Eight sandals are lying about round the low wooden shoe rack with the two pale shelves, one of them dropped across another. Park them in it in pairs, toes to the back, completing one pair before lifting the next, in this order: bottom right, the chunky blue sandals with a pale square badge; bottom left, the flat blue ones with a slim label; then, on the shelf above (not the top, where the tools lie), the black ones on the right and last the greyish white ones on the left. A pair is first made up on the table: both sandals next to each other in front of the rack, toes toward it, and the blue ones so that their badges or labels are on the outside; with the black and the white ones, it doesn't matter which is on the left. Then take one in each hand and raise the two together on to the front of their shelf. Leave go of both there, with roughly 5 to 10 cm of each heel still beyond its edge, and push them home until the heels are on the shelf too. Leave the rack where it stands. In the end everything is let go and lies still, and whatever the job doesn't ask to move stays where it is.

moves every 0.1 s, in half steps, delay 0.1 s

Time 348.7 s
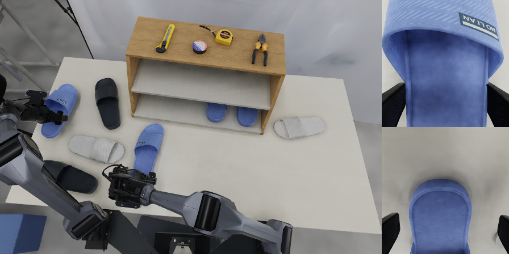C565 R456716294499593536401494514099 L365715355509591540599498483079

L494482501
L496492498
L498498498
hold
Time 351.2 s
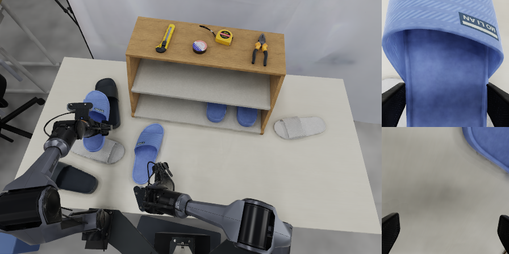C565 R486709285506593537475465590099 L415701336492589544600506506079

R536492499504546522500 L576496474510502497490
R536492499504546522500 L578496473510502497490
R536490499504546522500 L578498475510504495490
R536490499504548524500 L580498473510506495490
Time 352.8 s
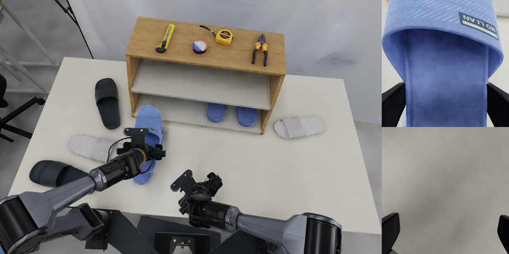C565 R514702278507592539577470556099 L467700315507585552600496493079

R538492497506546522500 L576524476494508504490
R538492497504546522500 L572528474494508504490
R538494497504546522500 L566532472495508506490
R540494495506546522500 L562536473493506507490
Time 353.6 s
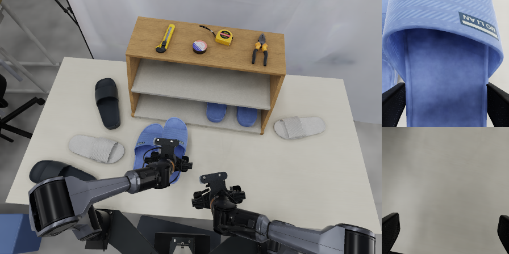C565 R527699275505591541599491508099 L489707307510588547599496486079

R538496497503538514500 L525548482491502507490
R534496497503534512500 L517546487493502507490
R522500498503522508500 L511546491494502504490
R512500501502512504500 L508544495
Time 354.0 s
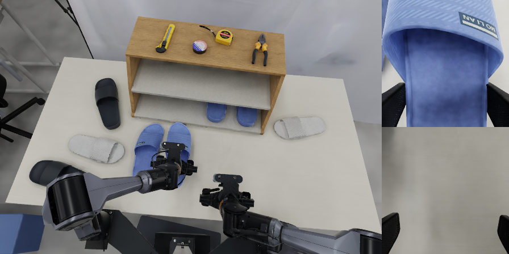C565 R533698274506591541599500487099 L492713305507590543599499487079

R504502502 L508542497
R502502504 L504538498
R502502504 L500532496
L498530494499504506490
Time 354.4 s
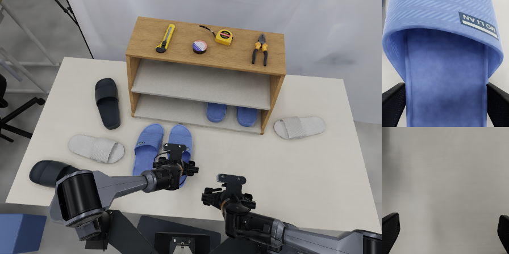C565 R534698274506591541599501484099 L494717305507590543599498487079

L496532494499504506490
L496534494499504506490
L497536492498504504490
L497530492498504504490
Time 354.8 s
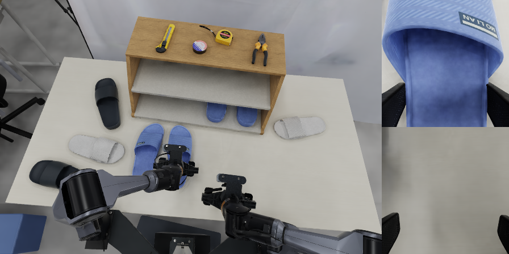C565 R534698274506591542599501484099 L494720305507590543599498488079

L497524492498504504521
L495520492499506506521
L495520492499506506517
L495520492499506506500
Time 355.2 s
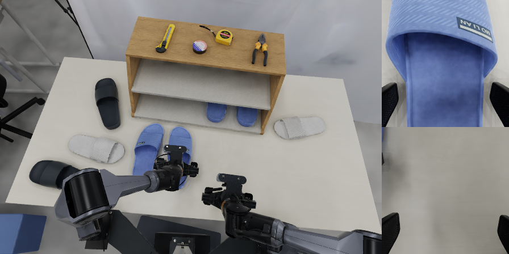C565 R534698274506591542599501484099 L494721305507590543599498488097

L495520492499504506500
L493518493498504504500
L494512495
L496506496
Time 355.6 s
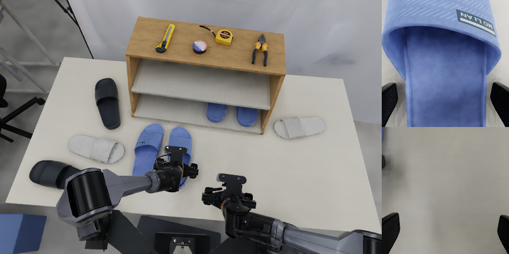C565 R534698274506591542599501484099 L493722305507590542599499486098

hold
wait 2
L500478498
L500454496
R478502504 L490440497
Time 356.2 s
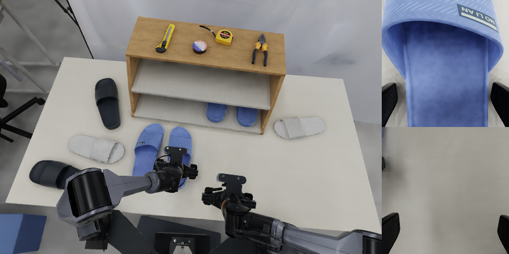C565 R534698274506591542599501484099 L493722304507591542599500485098

R456502508 L480430500498498498500
R429502512498498500500 L460440503
R409498516 L445450509
R403500514 L433458510498498500500
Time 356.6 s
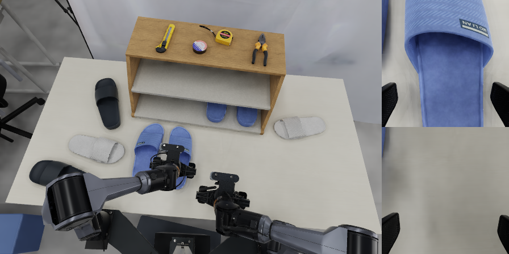C565 R528700276509591541599497483099 L490713303508591541599498484098

R403502512 L427464510
R405502512501498506500 L425464510
R403502514501496506500 L423464511
R432498508 L445474509
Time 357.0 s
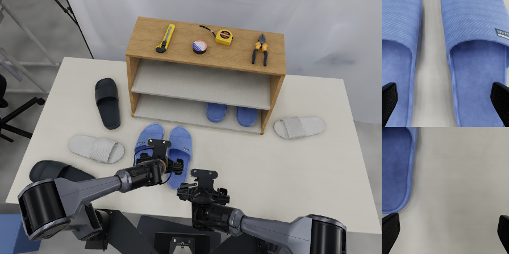C565 R512702279508591541599498485099 L478708306508591540599498484098

R434498508 L448476506
R436498505 L448476506500498502500
R434498506 L446476505
R444498505 L452478504
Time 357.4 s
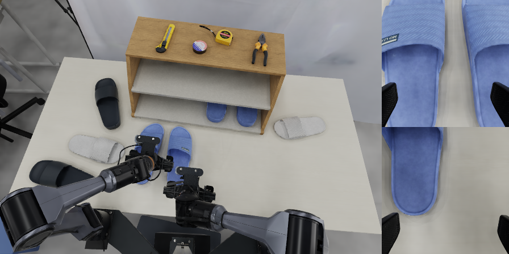C565 R503703281506591541599500486099 L471705307507591540599499485098

R464496501 L468484501
R472496498502500500500 L474486500
R474494498 L476486500
R474494498 L474486502502498500500
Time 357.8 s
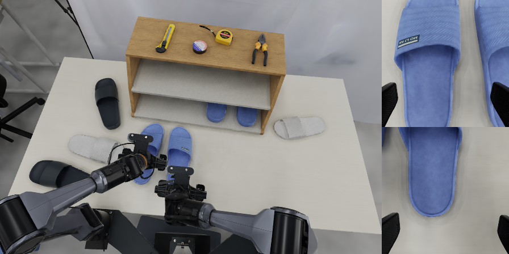C565 R497704282506591541599500487099 L466703307506591540599500485098

R474492500 L476486502
R476492500 L478488500
R478492500500500502500 L480488500
R478492500 L480488500
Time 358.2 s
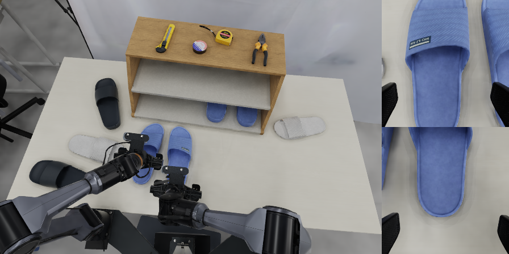C565 R493704282506591542599500487099 L462702308506591541599501485098

R482492500 L484488499
R486492497 L488490499
R492492495 L492494499
R496492494 L494494499
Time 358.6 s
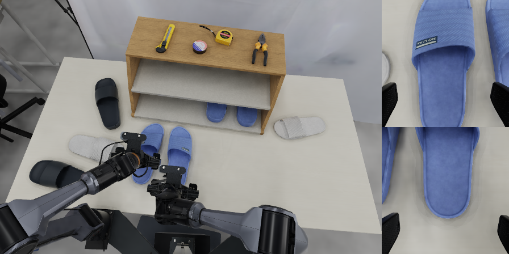C565 R491704283505591542599500487099 L460701308505591541599501485098

R496492494 L496494498
R496492494 L496492498
R496492494 L496494498
R496492496 L498496500
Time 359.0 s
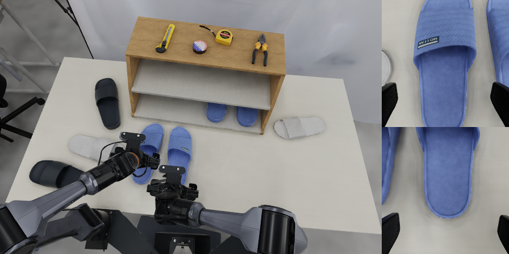C565 R491704282505591542599500487099 L460701308505591541599501485098

R498494496
hold
hold
hold
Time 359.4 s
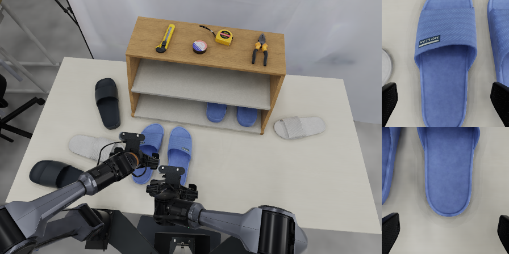C565 R491704282505591542599500487099 L460701308505591541599501486098

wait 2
R499518512 L501520508504500500500
R500538522502498502500 L499540516506498501500
R501562532 L503568516504500500500
R505582540 L505586512
R507568532 L506570505
